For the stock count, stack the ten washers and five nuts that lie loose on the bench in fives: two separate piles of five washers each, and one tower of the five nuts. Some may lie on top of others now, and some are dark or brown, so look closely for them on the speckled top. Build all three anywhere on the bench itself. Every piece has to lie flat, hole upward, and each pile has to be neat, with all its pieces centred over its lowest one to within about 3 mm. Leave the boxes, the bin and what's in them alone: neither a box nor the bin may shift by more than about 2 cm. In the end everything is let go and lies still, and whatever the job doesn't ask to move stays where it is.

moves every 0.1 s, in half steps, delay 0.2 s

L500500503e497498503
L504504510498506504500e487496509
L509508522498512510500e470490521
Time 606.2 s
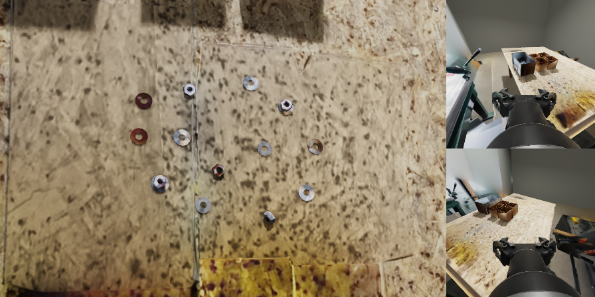C566 R658610310463559572588496548103e668582168 L436611288526556578595501468104e452581147

L514510531498518513500e459484529
L517516538498522515500e448478541
L524522548497528518500e437474553
L530526556496532522500e431470566
L539530559496538525500e427466580
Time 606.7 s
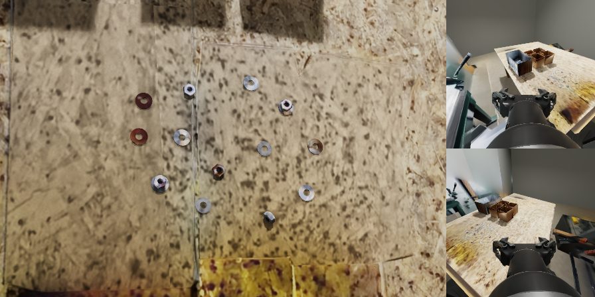C566 R658610310463559572588496548103e668582168 L439613296530561573588511455104e442578155

L549536561494542527500e427464593
L554542562495546528500e430462605
L563546562497552530500e436460618
L570554558495554531500e442458631
L579556556494556532500e454458642
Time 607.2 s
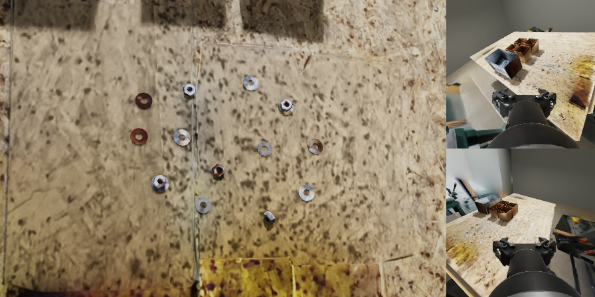C566 R658610310463559572588496548103e668582168 L452621312539572558560528425104e424569178

L583562549494560532500e466460649
L588566542497564532500e482464655
L590570535495564531500e497468657
L589566528495564531500e511468658
L586564525497564532500e527472655
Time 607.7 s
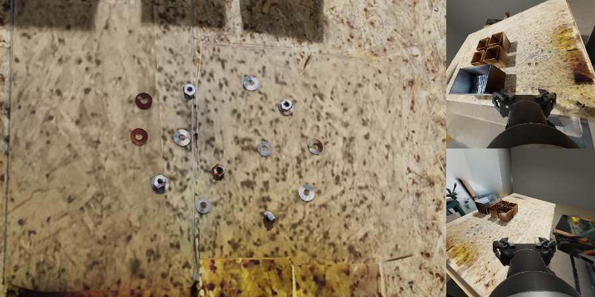C566 R658610310463559572588496548103e668582168 L474637326540585533502535406104e416559216

L587570514495566531500e540478649
L583568507497564530500e552482638
L575566503498562528500e561486627
L572560500497560527500e569490618
L565554498497556524500e573494607
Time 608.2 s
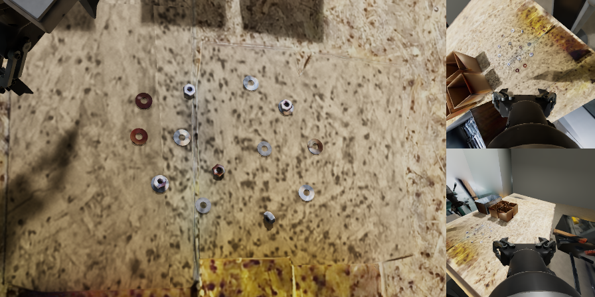C566 R658610310463559572588496548103e668582168 L497654331527596510440525424104e425553254

L560548498499550523500e572496591
L550544496499546520500e572500578
L546538494499542517500e567500567
L537530497499534517500e559502552
L533524498499528514500e550504541
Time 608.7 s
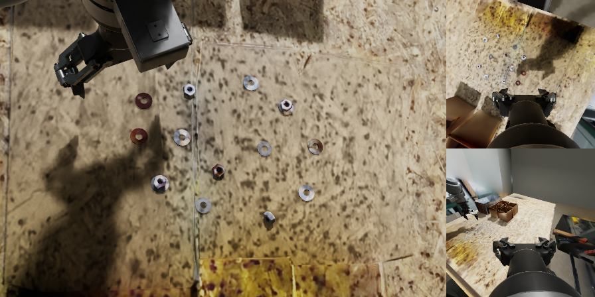C566 R658610310463559572588496548103e668582168 L514666330509600501408509461104e442551278

L523518499499520508500e535502528
L507510499500510506500e518500514
L502504499e505500503
hold
hold
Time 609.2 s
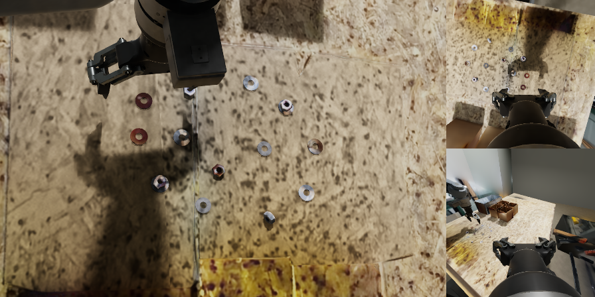C566 R658610310463559572588496548103e669582168 L520670329500600500402500479104e452551287

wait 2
R497502503500498500500e503498503
R492504509500494494500e513494512
R483508520499486490500e527488524
R473514529498480486500e540480539
R464520535498474480500e548474554
R453526541499468477500e554470567
R442532543499462474500e559464582
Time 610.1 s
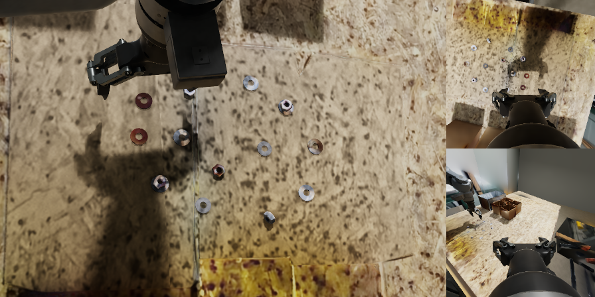C566 R654612315460562568581489558103e675579175 L520671329500600499402500479104e452551287

R433538545498456470500e559460597
R424544543499450469500e555456611
R415548540499446469500e549454622
R410558531496442466500e540454633
R405562525498438464500e529452645
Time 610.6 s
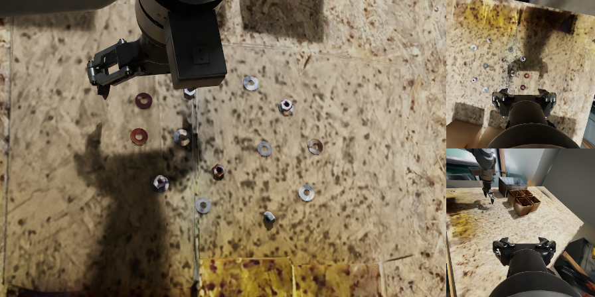C566 R638620326455573552548471583103e688569199 L520671329500600499402500479104e452551287

R401566518501436465500e513454648
R400572508499432466500e499456653
R402576498499430466500e483460656
R407576491499430466500e469464655
R413574483499430466500e454464650
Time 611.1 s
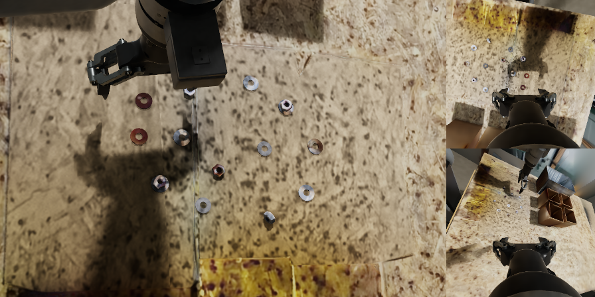C566 R613637332459587526483465592103e692558236 L520671329500600499402500479104e452551287

R419570481501430467500e441472642
R430574471499432469500e432478632
R435568469499434472500e424482620
R444564470500438473500e418488607
R451558471500442476500e418492594
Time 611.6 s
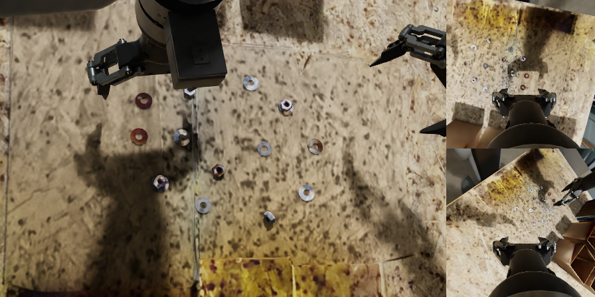C566 R592655327476597506424477561103e679550272 L520671329500600499402500479104e452551287

R458550470500446479500e420494579
R466542477501452480500e425498566
R473536478501460483500e434500553
R480530483501470486500e445500540
R487522488501478489500e459502529
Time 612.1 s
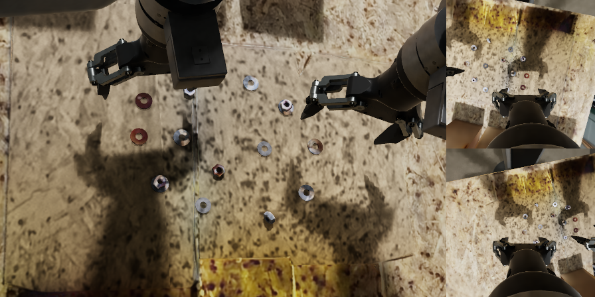C566 R580667321494600500402494516103e660548294 L520671329500600499402500479104e452551287

R495512494499486493500e476502516
R500506497500494497500e491500505
R504504502
hold
hold
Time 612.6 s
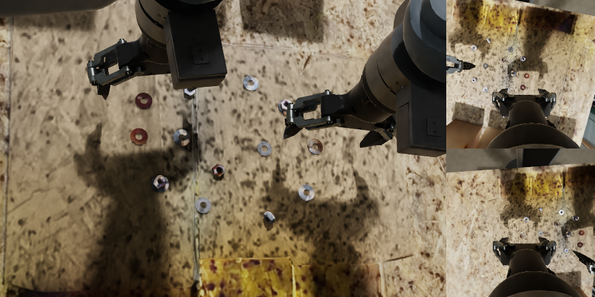C566 R577671319501600501400501502103e652548299 L520671329500600499402500479104e452551287

hold
R498502501500500500460 L498504501500500500460
R498504501500500500460 L498506501500500500460
R500506503500500500460 L498506501499500498460
R503508503500500500460 L498506501500500497460
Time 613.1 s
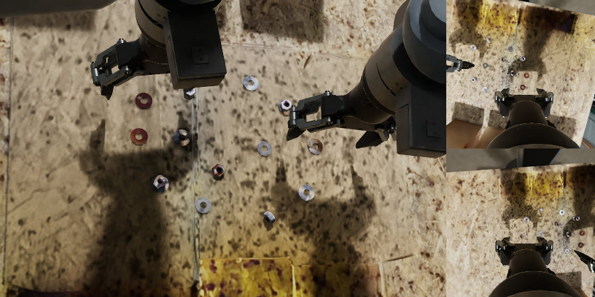C566 R577671319501600501400501502084e652548299 L519671329500600499402500479084e452551287

R501506502500500500470 L498504501502500499470
R501504502497500500482 L499504498500500500482
R501508502498500501494 L500508497500500500494
R500512500 L500512497
R502510499 L500510497
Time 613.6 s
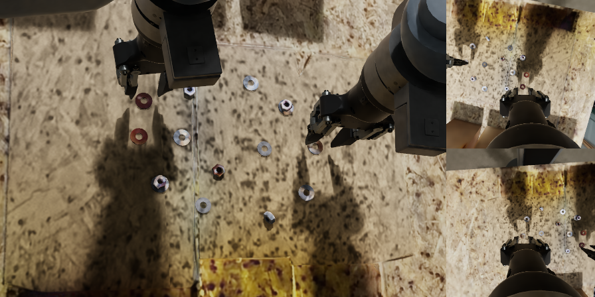C566 R577672320501600500400501502033e652549300 L519672330500600500402500479033e452552287

R502510499 L502510499
R501510502 L500510500
R502512499 L500512500
R500512500 L500512500
R500512500 L500512500
